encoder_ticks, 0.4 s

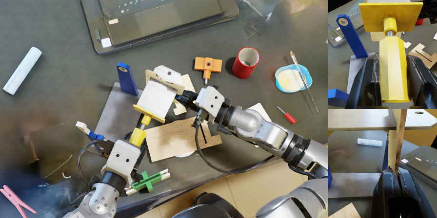R joints -11 -58 16 -21 49 3 4, 331 -130 184, 83 55 -13, 56 -82 12, 3. L joints -51 59 -24 -42 -86 55 22, 274 0 217, 56 -72 -40, -81 -58 -10, 26. Camera 96 35 979, 26 -15 -95, -49 -87 0
1927,1387,2233,1805,2604,2084,2098,3,1462,2716,1776,1568,1064,2673,2295,26

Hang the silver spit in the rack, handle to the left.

1938,1398,2252,1768,2585,2092,2064,0,1462,2716,1776,1568,1064,2673,2295,0
